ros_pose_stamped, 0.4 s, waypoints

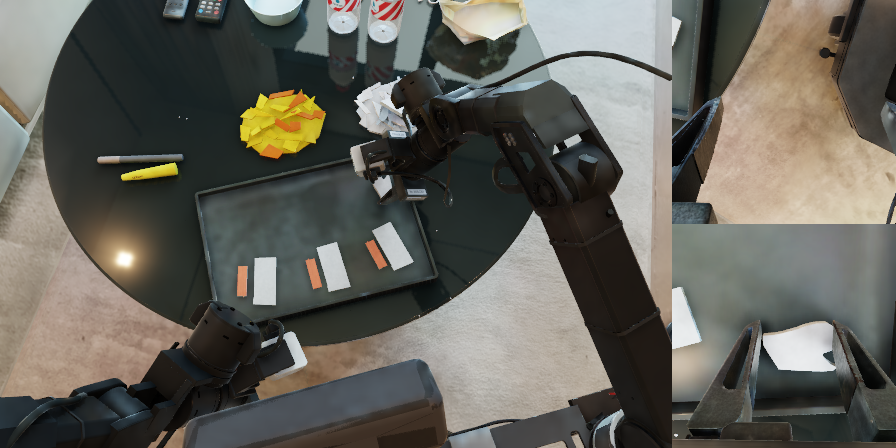R 439 -157 19, 3 47 -88, 100 -4 1, 43. L 174 91 102, 7 -34 -94, -98 -20 0, 99. Camera 103 6 819, 34 -9 -94, -25 -97 0
right_pose: {position: {x: 0.4386, y: -0.1567, z: 0.0195}, orientation: {x: -0.699, y: -0.673, z: -0.178, w: 0.163}}
right_gripper: {position: 0.0429}
left_pose: {position: {x: 0.1743, y: 0.0909, z: 0.1022}, orientation: {x: 0.762, y: -0.623, z: 0.137, w: 0.112}}
left_gripper: {position: 0.0990}

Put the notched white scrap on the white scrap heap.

right_pose: {position: {x: 0.4349, y: -0.1580, z: 0.0553}, orientation: {x: -0.700, y: -0.673, z: -0.173, w: 0.163}}
right_gripper: {position: 0.0000}
left_pose: {position: {x: 0.1744, y: 0.0907, z: 0.1022}, orientation: {x: 0.761, y: -0.623, z: 0.138, w: 0.113}}
left_gripper: {position: 0.0995}
